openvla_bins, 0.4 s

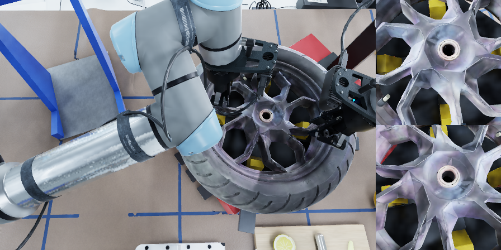R 302 6 574, -20 25 95, 38 -87 30, 29. L 92 -69 595, 19 39 90, -28 90 -33, 29. Camera 794, 1 -33 -94

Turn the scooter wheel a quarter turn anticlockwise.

126 131 137 128 129 128 83 130 132 137 127 128 127 83
